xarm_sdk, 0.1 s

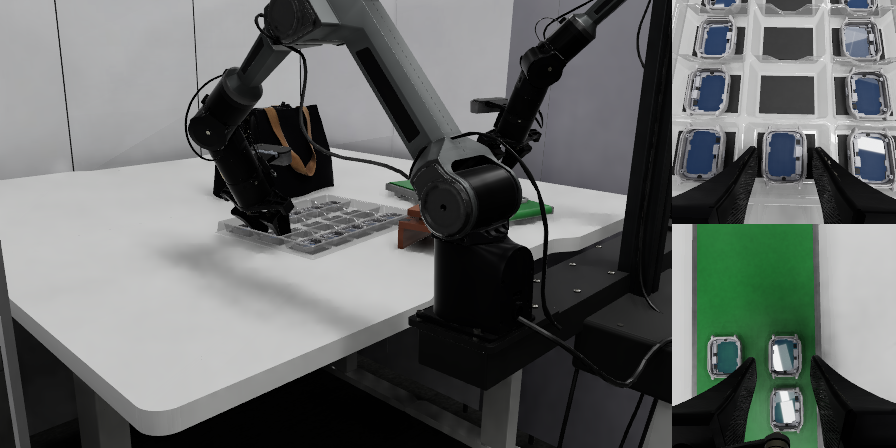R 323 -246 85, 41 -11 -91, -24 -97 1, 45. L 448 210 18, 7 -51 -86, -99 -12 -1, 45. Camera -343 810 302, 70 -66 -27, -68 -73 0
right.set_servo_cartesian([322.6, -246.2, 84.8, 179.6, -24.9, -13.5])
right.set_gripper_position(381)
left.set_servo_cartesian([447.9, 209.9, 17.9, -179.6, -30.8, -83.1])
left.set_gripper_position(385)

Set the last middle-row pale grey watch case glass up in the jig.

right.set_servo_cartesian([322.7, -246.0, 85.0, 179.6, -24.9, -13.5])
right.set_gripper_position(377)
left.set_gripper_position(373)
